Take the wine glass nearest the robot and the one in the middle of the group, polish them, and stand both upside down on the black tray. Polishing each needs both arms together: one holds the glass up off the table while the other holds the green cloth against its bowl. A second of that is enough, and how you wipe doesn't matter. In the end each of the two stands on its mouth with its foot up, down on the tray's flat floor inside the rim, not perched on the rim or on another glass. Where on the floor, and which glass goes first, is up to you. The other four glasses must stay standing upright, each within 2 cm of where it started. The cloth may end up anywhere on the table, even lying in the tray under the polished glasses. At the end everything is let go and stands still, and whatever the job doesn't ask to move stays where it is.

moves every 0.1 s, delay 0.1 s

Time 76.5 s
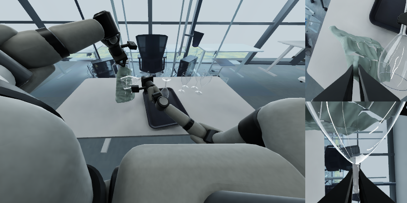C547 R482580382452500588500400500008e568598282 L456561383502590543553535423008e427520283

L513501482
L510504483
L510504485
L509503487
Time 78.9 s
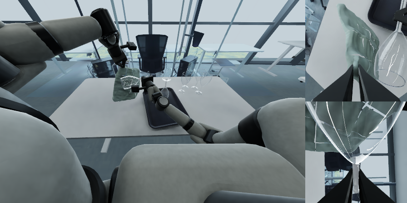C547 R482580382452500588500400500008e568598282 L453561383502590543554535423008e427517282

L497500510
L500500505
L500499502
hold
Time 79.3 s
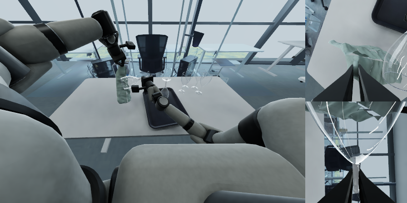C547 R482580382452500588500400500008e568598282 L452562386502591542554535423008e429518284

hold
hold
hold
hold
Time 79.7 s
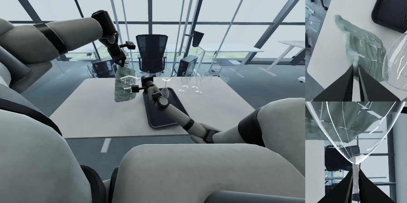C547 R482580382452500588500400500008e568598282 L452562386502591542553535423008e429518284

hold
hold
hold
hold
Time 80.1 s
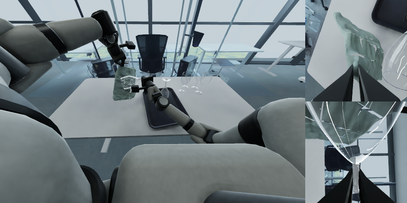C547 R482580382452500588500400500008e568598282 L452561386502591542553535423008e429518284

hold
hold
hold
hold
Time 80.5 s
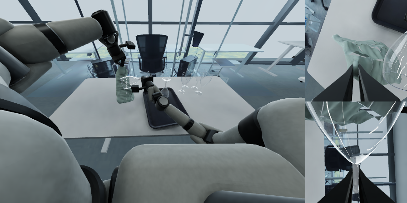C547 R482580382452500588500400500008e568598282 L452561386502591542553535423008e429518284

hold
hold
hold
R502500499501500496492 L498505498500497498492
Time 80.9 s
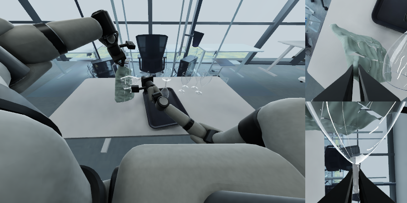C547 R482580382452500588500400500008e569598282 L452561386502591542553535423008e428518283

R504502499503500493492 L495509497500495496492
R509504498508501486492 L488522492501489490492
R511505496511501480492 L480533487501483487492
R515507496513502475492 L471545484500479486492
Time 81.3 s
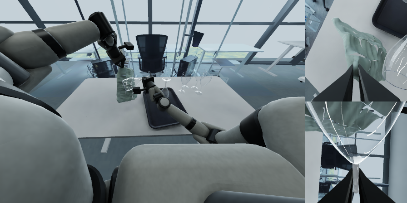C547 R484581381453499588487401492008e572596282 L451565385506589546564532430008e425522283

R519507497514503473492 L470550484499478485492
R519507496514503473492 L469551486500477486492
R520507497514503473492 L468551487500476487492
R519506497514503472492 L467552488500478488492
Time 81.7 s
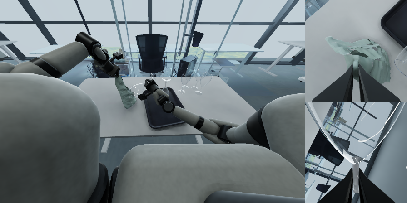C547 R491585379455499589448419473008e583588284 L437583380509585552590516459008e417538277

R519506497514503472492 L466551489501480490492
R519507497514503472492 L463547490500483492492
R520508497513503472492 L462544491500485494492
R520509497513504472492e518464508 L460541493500487496492
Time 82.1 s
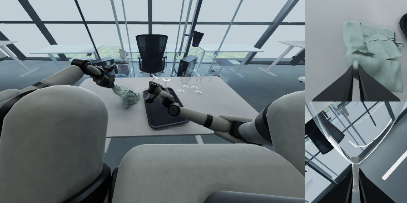C547 R497587377457497590425446463008e590580285 L426599378508582556598506479008e413548272

R520507497513504472492e516459510 L460541493500488497492
R520505500513504473492 L464538493500490497492
R521504502514504475492 L469535493500493498492
R514514501510502482492e490455520 L471533493499495499492
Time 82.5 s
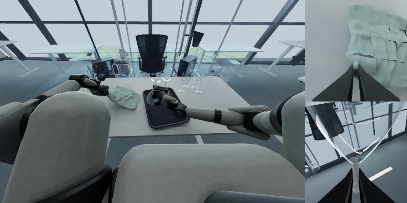C547 R505595374460499592409489461008e595566289 L410616376503581558600501495008e413554269

R509516504507501489492 L472532493499496499492
R499507506504501498492 L475532493500497499492e503518497
R495507501 L477532493500497500492e504519498
R496508498e487496508 L484527493
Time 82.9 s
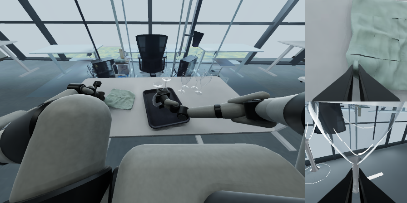C547 R508601376462498592408501462008e592557294 L400626374500581558600501499008e413559268

R499509499e487493508 L491519495
R500501504 L497508498
R501501503 L499503498
hold
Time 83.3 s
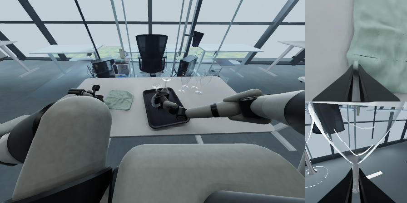C547 R506603375461497592408500461008e588556296 L396632373499582558600501500008e414562268

hold
hold
R501501500500501500540 L500501499500499499540
R501501500500501500540 L500501499500499499540
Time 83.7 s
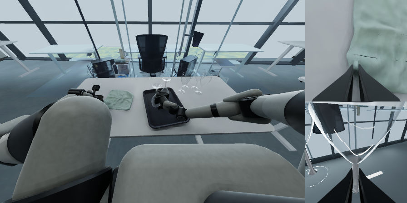C547 R507603375461497592408500461016e588556296 L396632373499582558600501500016e414562268

R500500500500500500533 L500501499500500500533
R499499500500500500513 L500500500500500500512
hold
hold
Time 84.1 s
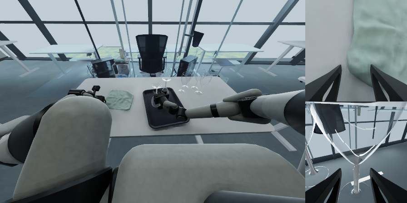C547 R507603375462497592408500462048e588556296 L396632372499582558600501501048e414562268

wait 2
R502498494 L500495500
R505496489499500501500 L500491500
R509491476499499503500 L500479499
R515487470499500504500e510474495 L498469498502500501500
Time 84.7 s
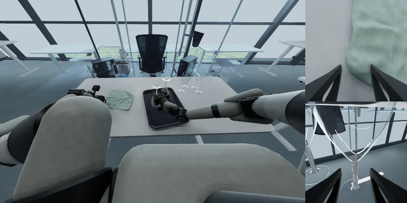C547 R508603371462498592408498462048e590554295 L397630372500582557600499500048e412559266

R519484467497500509500e510472494 L496461493506500501500
R520478471496501513500 L496461486508499501500
R521473478494503520500 L495470480508499502500
R524479479491503525500 L494475480507500502500
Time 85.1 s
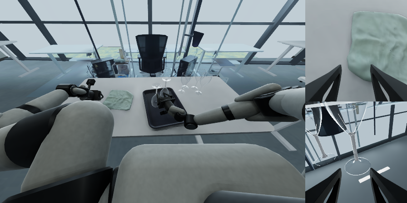C547 R514596360462496593409482462048e594548292 L398615370501575566600498501048e409550261

R522483481490503525500e512493489 L495484485504500502500
R520486483491503523500e510493490 L495489490502500502500
R512486489495501516500 L500497495
R509487494498501511500 L501501496
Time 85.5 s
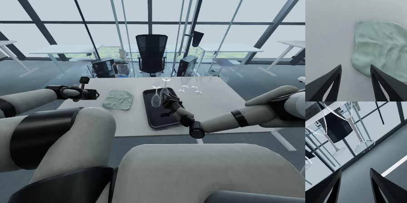C547 R522590352467497594420447471048e600546288 L396608366499570571600501501048e407535257

R505494498499501505500 L502500499
R502497499 L503501499
R501497500 L503501499
R501497500 L502501499
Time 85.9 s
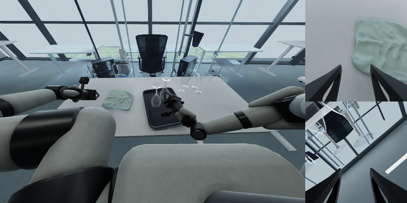C547 R523589351468497595422444472048e601545286 L396608366499570571600501501048e407534256

R501497500 L502501499
R501497500
R500497500
R500498500
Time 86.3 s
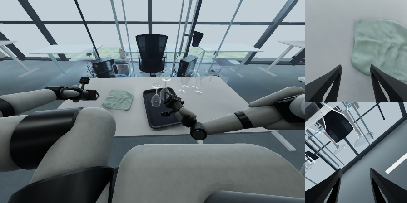C547 R523589351468497595422444472048e601545286 L396608366499570571600500501048e407534256

hold
hold
hold
hold
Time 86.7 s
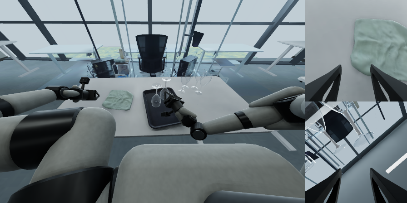C547 R523589351468497595422444472048e601545286 L396608365499570571600500501048e407534256

hold
hold
hold
hold
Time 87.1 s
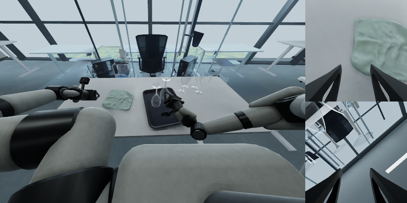C547 R523589351468497595422444472048e601545286 L396608365499570571600500501048e407534256

hold
hold
hold
hold
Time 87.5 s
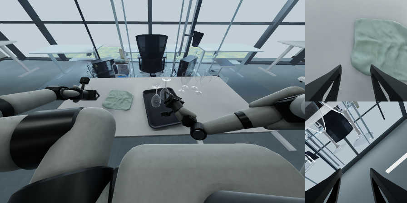C547 R523589351468497595422444472048e601545286 L396608365499570571600500501048e407534256

done
